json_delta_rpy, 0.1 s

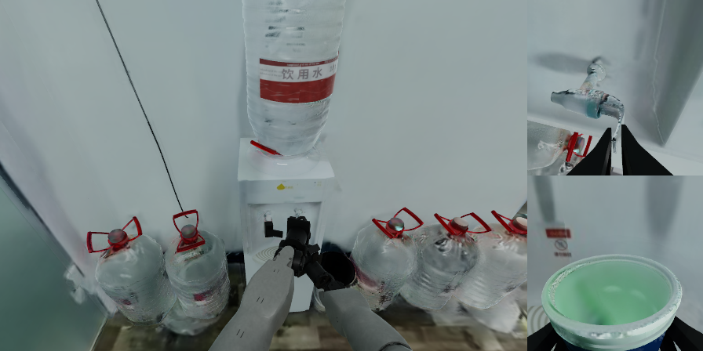R 766 -54 527, 86 50 0, 50 -86 0, 62. L 741 -63 706, 92 -30 -25, 26 -1 97, 8. Base. Camera 155 60 1336, 80 0 -61, 0 -100 -1

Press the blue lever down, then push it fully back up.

{"right": {"grip": 0.62}, "left": {"position": {"x": 1.7, "y": 1.0, "z": 6.2}, "rotation": {"roll": -0.6, "pitch": -2.2, "yaw": 0.2}, "grip": 0.31}}
